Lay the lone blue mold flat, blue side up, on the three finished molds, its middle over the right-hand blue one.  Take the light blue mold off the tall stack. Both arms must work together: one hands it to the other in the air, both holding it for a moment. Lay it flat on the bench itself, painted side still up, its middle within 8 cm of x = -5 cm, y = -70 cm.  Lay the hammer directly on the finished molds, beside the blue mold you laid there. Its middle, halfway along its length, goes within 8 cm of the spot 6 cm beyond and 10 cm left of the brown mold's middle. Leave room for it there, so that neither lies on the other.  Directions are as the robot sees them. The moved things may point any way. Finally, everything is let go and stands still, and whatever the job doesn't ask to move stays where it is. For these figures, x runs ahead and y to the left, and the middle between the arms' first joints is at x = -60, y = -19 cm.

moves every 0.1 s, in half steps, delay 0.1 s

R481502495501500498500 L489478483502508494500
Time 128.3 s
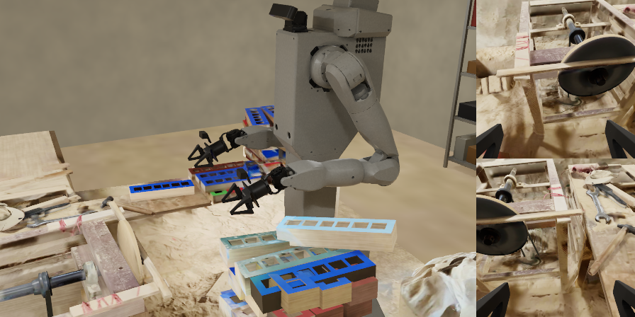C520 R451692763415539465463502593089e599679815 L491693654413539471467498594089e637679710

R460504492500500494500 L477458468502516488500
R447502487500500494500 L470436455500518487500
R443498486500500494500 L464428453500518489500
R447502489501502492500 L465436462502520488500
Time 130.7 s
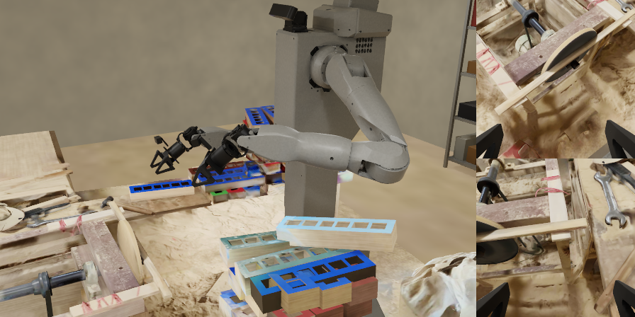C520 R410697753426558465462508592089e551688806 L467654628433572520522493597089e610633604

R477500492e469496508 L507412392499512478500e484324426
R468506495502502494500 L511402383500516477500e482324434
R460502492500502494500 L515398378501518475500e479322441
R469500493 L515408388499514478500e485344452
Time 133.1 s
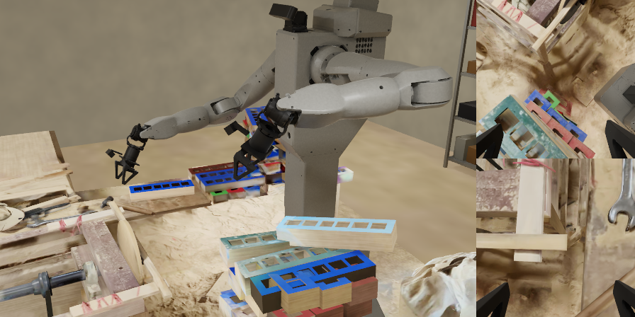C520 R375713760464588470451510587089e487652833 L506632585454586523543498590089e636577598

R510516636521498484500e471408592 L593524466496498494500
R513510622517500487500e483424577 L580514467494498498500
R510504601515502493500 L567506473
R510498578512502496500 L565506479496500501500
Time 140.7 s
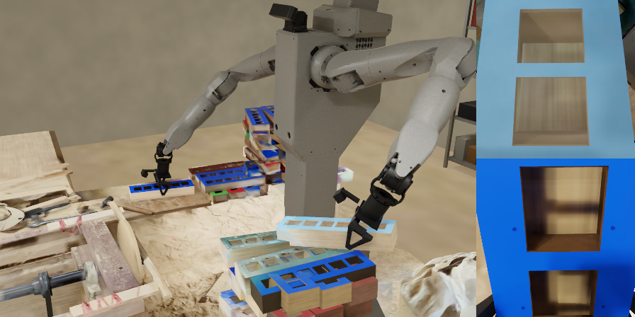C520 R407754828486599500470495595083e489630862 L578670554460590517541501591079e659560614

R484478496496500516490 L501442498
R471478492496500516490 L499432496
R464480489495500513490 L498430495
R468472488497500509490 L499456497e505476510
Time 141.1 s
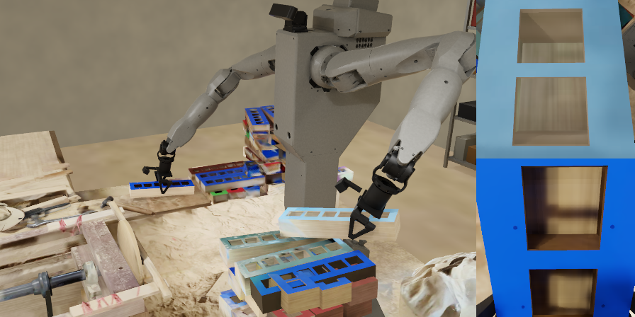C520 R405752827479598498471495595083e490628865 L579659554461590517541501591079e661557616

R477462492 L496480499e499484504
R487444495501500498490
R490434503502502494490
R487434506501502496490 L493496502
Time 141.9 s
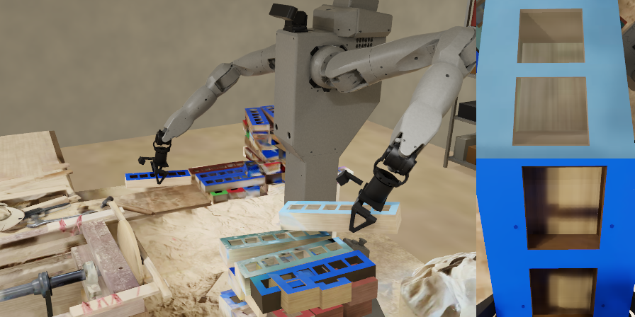C520 R404739827484599500470495595083e490622869 L578657554460590517541501591079e661555617

R488468498
R490470498501500496490
R494474500
R494476500501500496490
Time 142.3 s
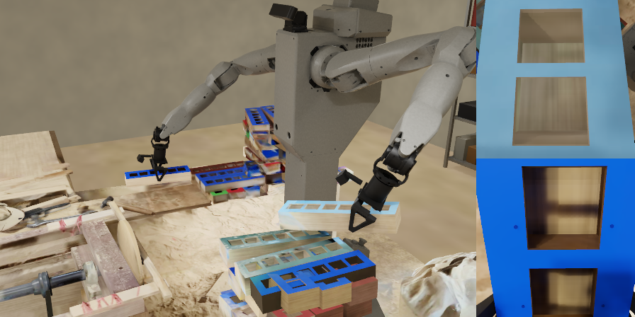C520 R403735826488599501470495595083e489620869 L578657554460590517541501591079e661555617

R492474499e489480500
R491478501501502498490e487480500
R484476498
R484482498
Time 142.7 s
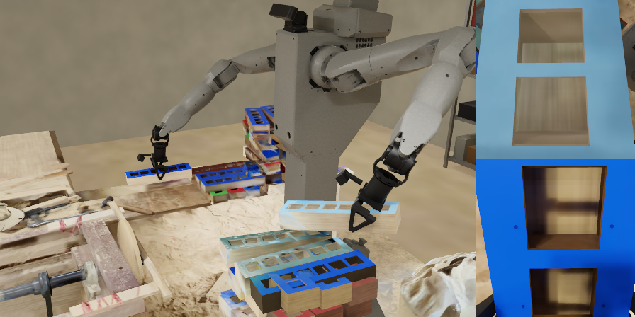C520 R403732826490599502470495595083e488618869 L578657554460590517541501591079e661555617

R490488498
R494494500
R495494502
R496494501
R496494501
R496496501
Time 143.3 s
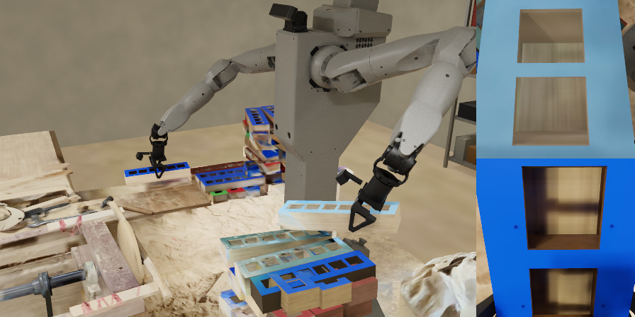C520 R402731826489599502471495595083e488618869 L578657554460590517541501591079e661555617

hold
hold
hold
R510482502 L476500519
R518464504500498500490 L453502536502504501490
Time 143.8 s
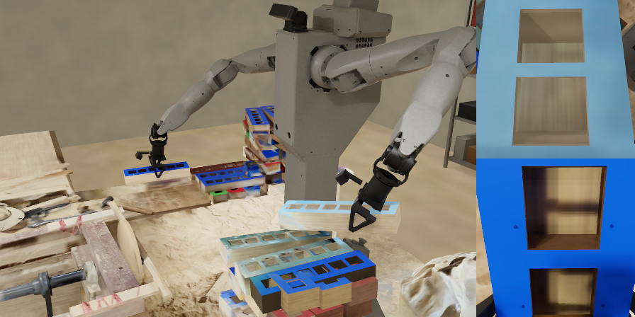C520 R402731826489599502471494595083e489616870 L578657554460590517540501592079e661555617

R520452509 L438502548501508503490
R518462515500494500490 L439504546501508503490
R524474515500490500490 L441506546502506501490
R530484511500488500490 L443506545502506501490
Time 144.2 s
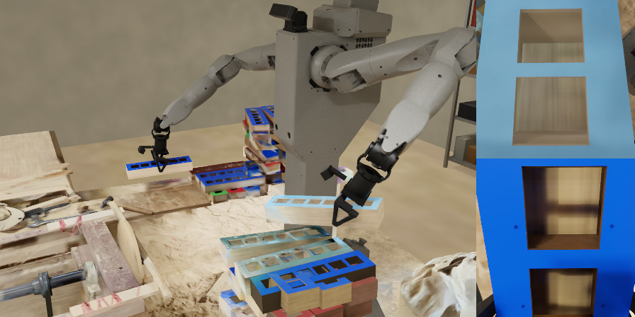C520 R406723828488599501467495594083e492613875 L566657563460589519544500590079e660556615

R535492509501486498490 L439504544501506503490
R533498510501484498490 L439504546502506501490
R531498509500486500490 L441504545502506501490
R531498509500486500490 L439504546501508503490e477506481
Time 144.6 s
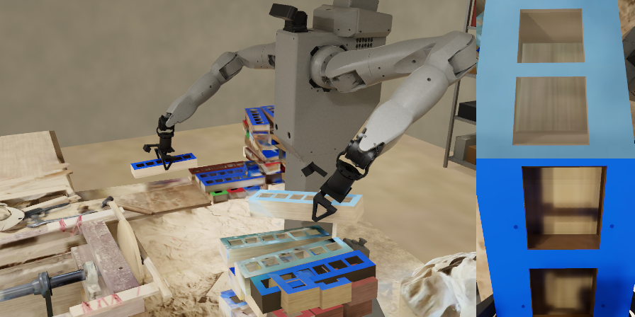C520 R412722829489599501458495590083e495610879 L554657572459589522548500588079e657558613

R533498510500484500490 L441506546501508503490e475508480
R530500511500484500490 L445508546502506501490
R531500509498484499490 L446512549503506499490
R531500509498484499490 L440506548500506500490
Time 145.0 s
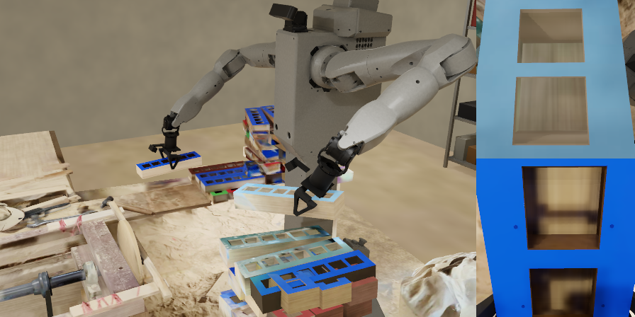C520 R419722831490599499448495585083e498607882 L544658580459588524551500586079e653561609

R529498508500484500490 L438504548501508503490
R529498508499484502490 L440506548502508501490
R529498508499482502490 L441508546502506501490
R531500507498484499490 L439504544501506503490
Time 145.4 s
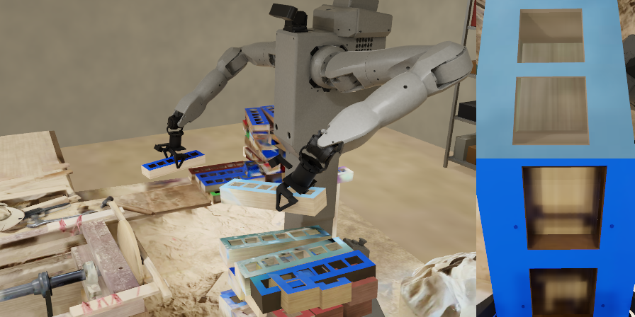C520 R424722832490599498438495578083e502605885 L532658588459588526554500584079e648566605

R531500509500484500490 L437504550501508503490
R531500509500482500490e524498515 L437504550501508503490
R530500506500484500490e524498515 L438504548501508503490
R535502509500482500490 L438504548501506503490
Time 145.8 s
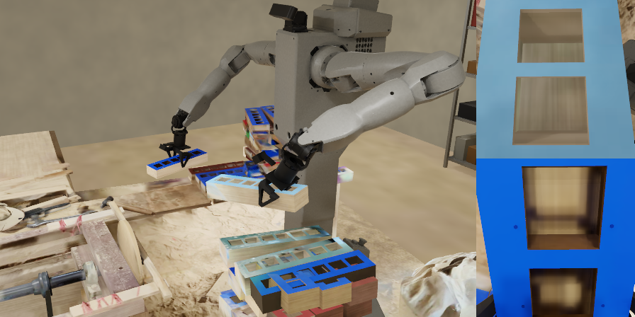C520 R426719833488599496430494571083e505603888 L520659597459587529558500582079e642572601

R554514515499482496490 L436504547501506503490
R548512515499484496490 L438502548501508503490
R536504513501484498490 L438504552501508503490
R523496506499482502490 L440506555501508503490
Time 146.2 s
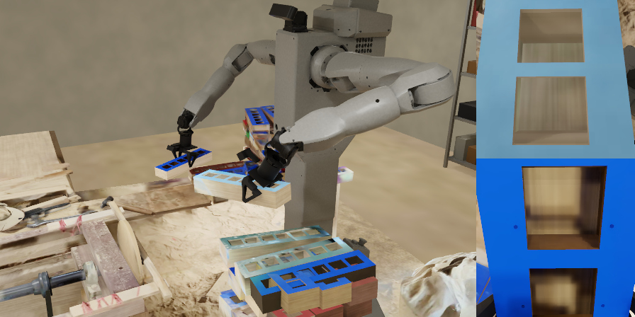C520 R435722836491599496422495562083e509601890 L509659605459586531561500580079e634580597

R528498504498482499490 L442508553501508503490
R534502506499484497490 L443508556501508503490
R533502508501484498490 L445510559501508503490
R531500507500484500490 L447510557501508503490
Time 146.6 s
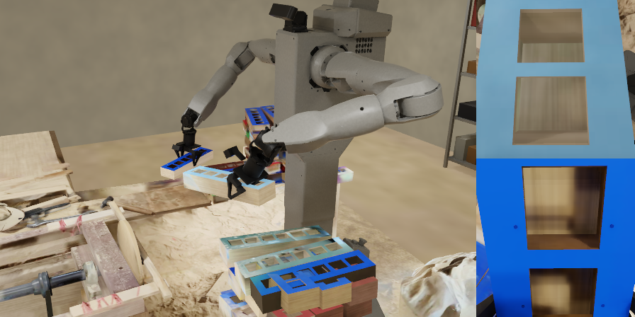C520 R440721837492599494415496552083e512599892 L499661615460585533564500577079e626588595

R533502508500482500490 L451514563501510503490
R537504509499482497490 L453516566501510503490
R535502510499484497490 L455516565501508503490
R535502509501484498490 L458518568501508503490
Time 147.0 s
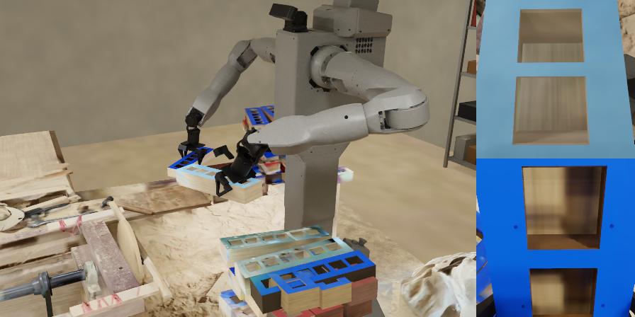C520 R446721838493599493409496542083e515597894 L490664626461585536568500573079e617596593

R535502509500482500490 L464520570501510503490
R536502507499484497490 L466522569502510501490e458556504
R537504509499484497490 L470524570502510501490e459558506
R535502510501482498490 L473530575502510501490e459560508
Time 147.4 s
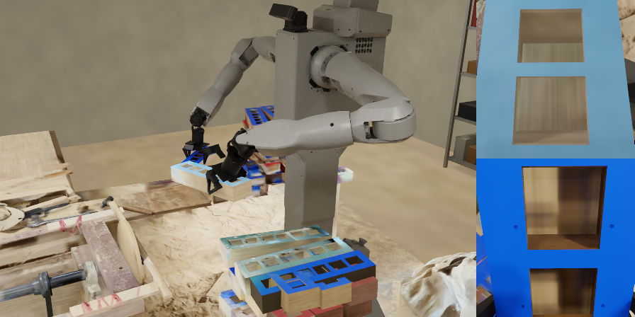C520 R451721839493599492405496531083e518595895 L482666636460584538571502570079e609604593

R535502509501482498490 L483546583505510498490
R538502507499484497490 L481538582504510499490
R537502509498484499490 L477530575501510503490
R539502510499484497490 L471522568501510504490
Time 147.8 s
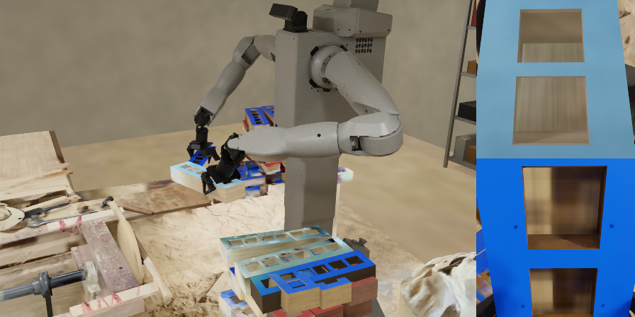C520 R456721841494599491402496520083e520593897 L479674650464583542576500566079e601614595

R539504510501484498490 L474524571502510501490
R537504509501482498490 L473526573502510501490
R538502507499482497490 L472524571501510503490
R540502508499484497490 L472522571503508503490
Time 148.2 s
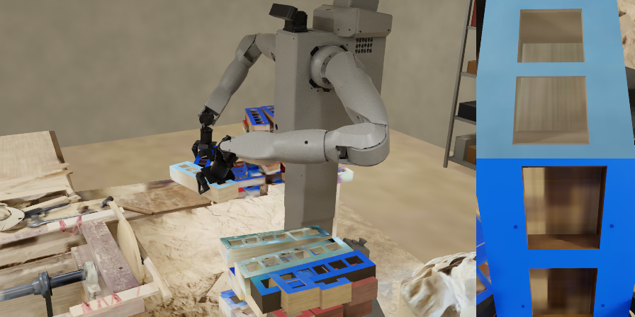C520 R462721842495599490400496508083e523590898 L475680663466583545580500560079e593622598

R539502510501484498490 L472524571501508503490
R539502510501482498490 L473524569501508503490
R540502508499482496490e505478504 L474524571501510503490
R542502509499484497490e503478503 L473522573503510503490
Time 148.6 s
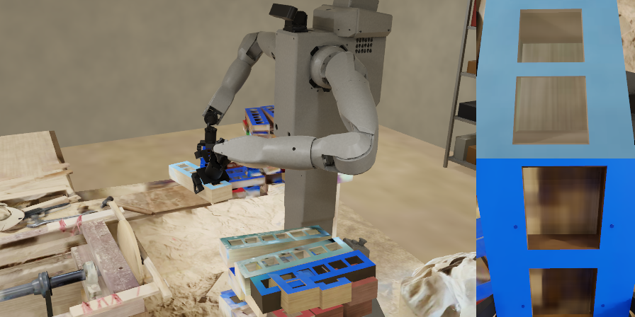C520 R467720843496599490400496497083e526588899 L470685676468582548583500556079e584629602

R545506510501480498490e504476501 L473522569501510503490
R565512515502478494490 L472522571501510503490
R572512520502476494490 L471522573501510503490
R556506516499480496490 L471520573503508503490
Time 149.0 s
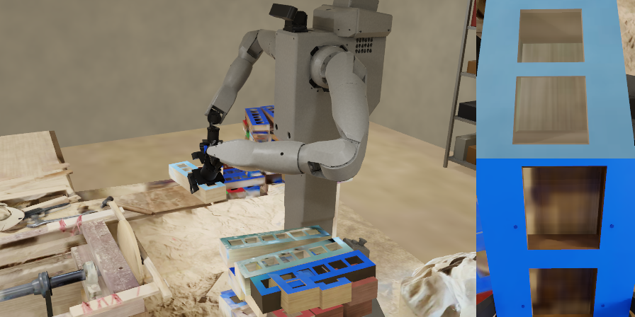C520 R474721845498599490401496485083e527585899 L465691688470581550586500551079e576636607

R540504512501484496490 L473522573503508503490
R531504507500484500490 L473524573501510503490
R537508505499486497490 L474524571501510503490
R536514507499488497490 L471518574503510503490
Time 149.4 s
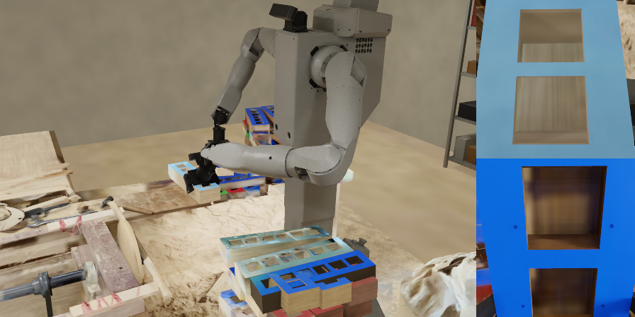C520 R478721846499599489403496474083e529583900 L461697700472581552588500547079e567642614

R535522510501490498490 L470518576503510503490
R531524507501490498490 L471520573503510503490
R524528504501494498490e485506495 L475520576503510503490
R518532502e483512494 L475518574503510503490
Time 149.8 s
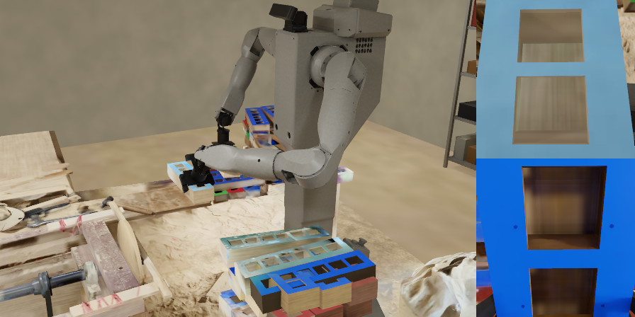C520 R483724848500599490405497469083e529583900 L456701712474580555591501542079e559647621

R516536504 L477518570501508503490
R528532506500498494490 L484508550501506503490
R526524503500498494490 L487506542501506503490e472502519
R514518503 L485506535501506503490e472500518
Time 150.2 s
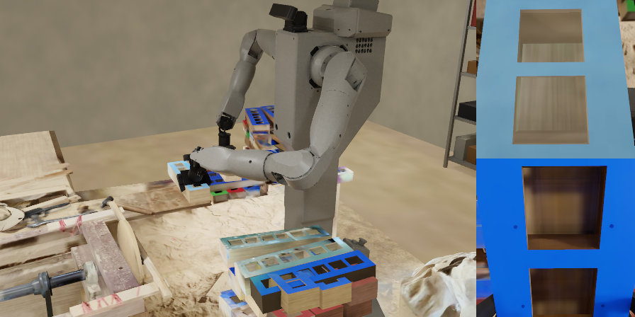C520 R485730848501599490405498468083e526586899 L454705723477579557593500537079e552650627

R504516499 L482504532
R508516501 L483502528501504504490
R511514500 L490500533501504503490
R510512502 L494500528
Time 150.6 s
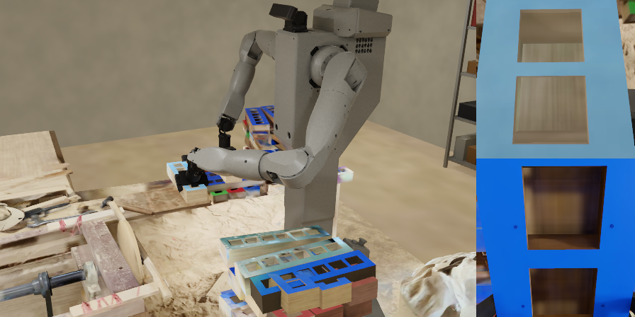C520 R484731848500599490405496468083e526587899 L451707727477579557593501536079e549650630

R510510502 L494502521501504503490
R509510503 L495502519
R509510503 L493504519
R510510502 L495500519
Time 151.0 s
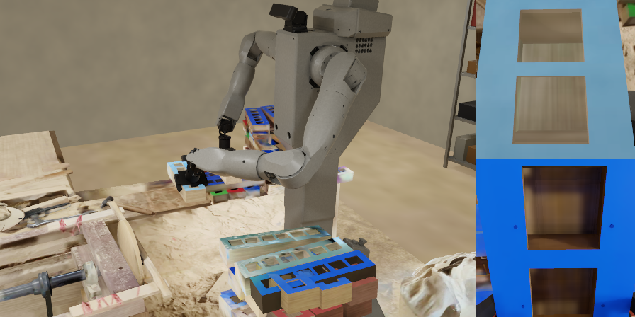C520 R484733848500599490405496468083e525588899 L450708729477579557593502535079e548651631

R510506502 L498498516
R508504501 L500496511
R508504501 L500498506
R508504501 L500498506
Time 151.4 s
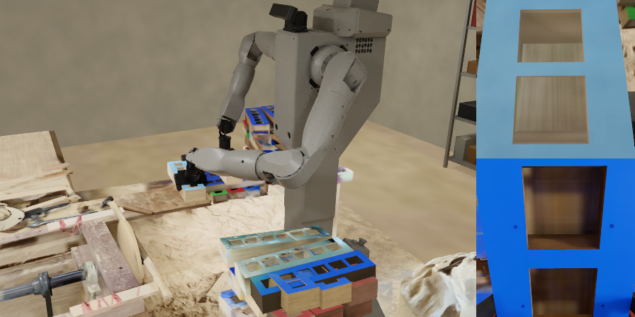C520 R485733848500599489405497468083e525588899 L450708730477579557594502535079e547651632

R510504502 L500498506
R508502503 L501498504
R506502502
R504502501
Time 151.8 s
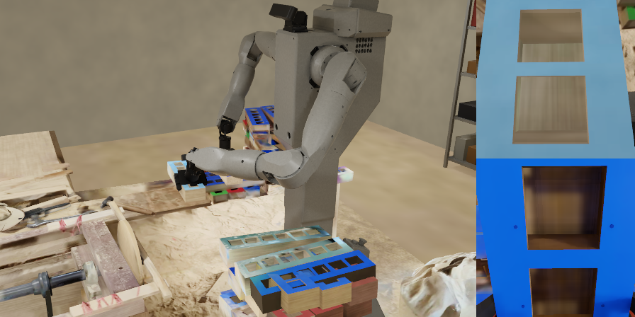C520 R485733848500599489405497468083e525588899 L450708731477579557594502535079e547651633

hold
R500500500500500500514
R500500500500500500508
R500500500500500500507
hold
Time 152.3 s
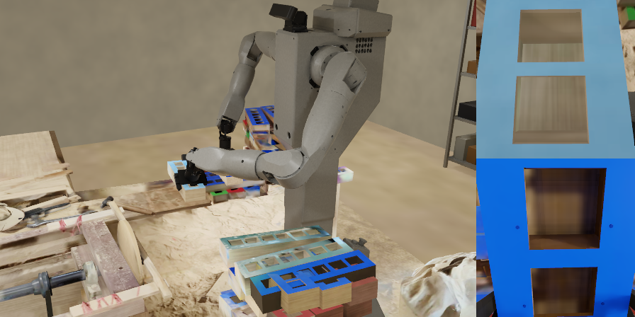C520 R485733848500599489405496468088e525588899 L450708731477579557594502535079e547651633

hold
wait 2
R502480501
R503460499
R504422501
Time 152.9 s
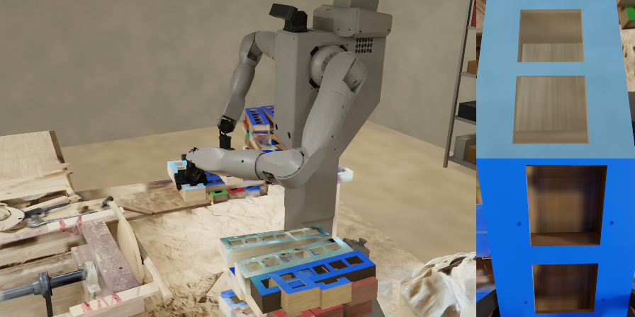C520 R486731848500599489405497468088e527585899 L450708731477579557594502535079e547651633

R504396501
R499426502
R496470505
hold
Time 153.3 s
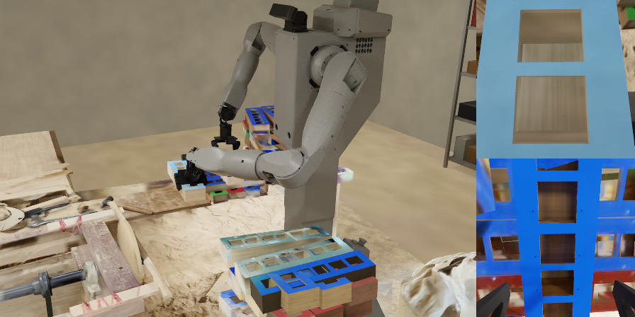C520 R485716848499599490406495467089e532576901 L450708731477579557594502535079e547651633

R504504495
R503502497
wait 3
R487486478496500499500
R473472456492498497500
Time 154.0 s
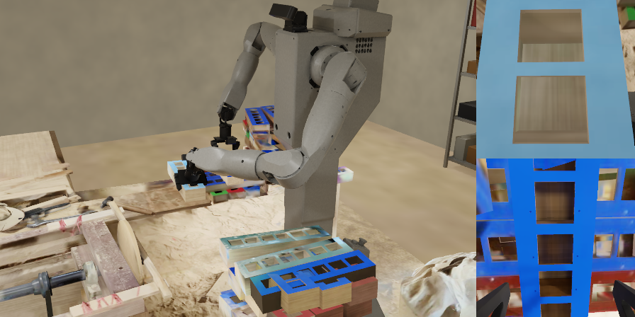C520 R486717848501599489405497468089e531576901 L450708731477579557594502535079e547651633

R463466444490498498500
R454462434488498504500
R464464440489498500500
R466464441490498498500
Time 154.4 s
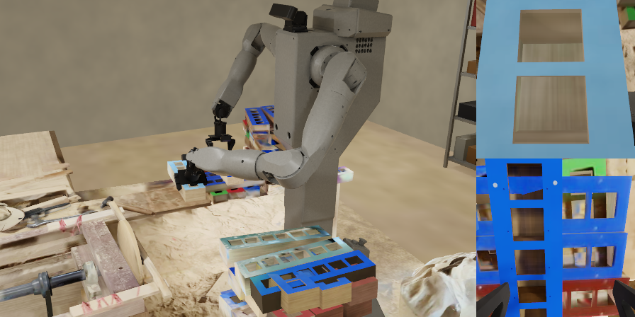C520 R479710837501599483406496468089e530578900 L450708731477579557594502535079e547651633

R464464442491498501500
R461462439490496503500
R465462438489496500500
R464464440490498498500
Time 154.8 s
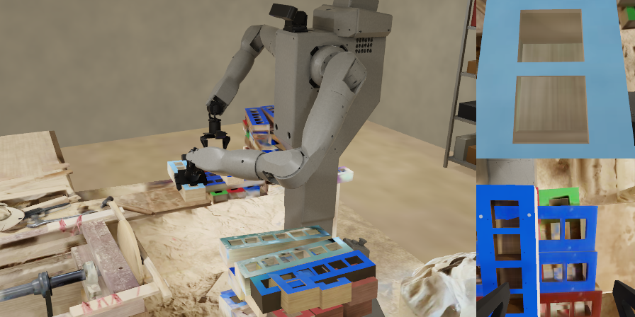C520 R473704826503597477406495466089e528581900 L450708731477579557594502535079e547651633

R462464441489498500500
R462464440491498501500
R464464442491498501500
R464464440489498500500
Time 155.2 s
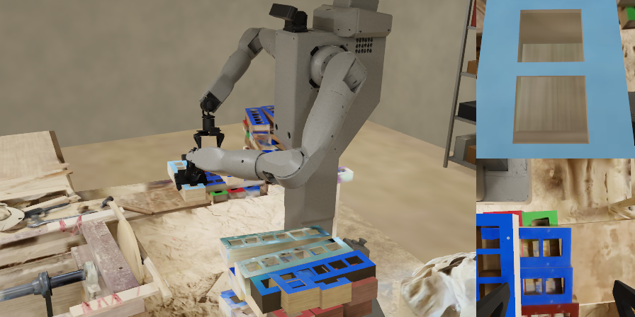C520 R466697815503596472406493466089e524584899 L450708731477579557594502535079e547651633

R464464442489498500500
R464464442492498499500
R461464443491498501500
R460462441489498500500
